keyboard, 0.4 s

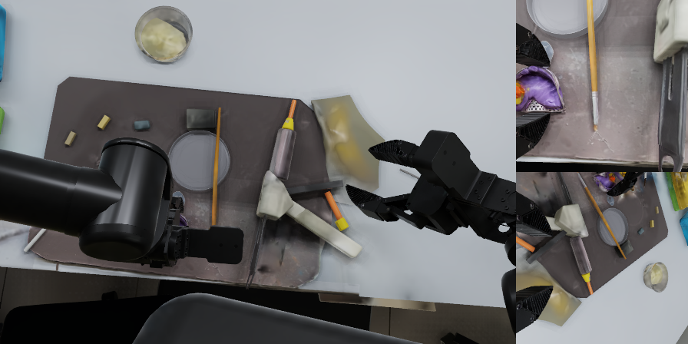R 157 754 139, -57 74 36, 54 1 84, 59. L -143 899 69, 2 99 14, -8 14 -99, 56. Camera 920, 0 98 18, 100 0 0

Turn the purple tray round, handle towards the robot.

L> a1 r21 s2 e13 x15
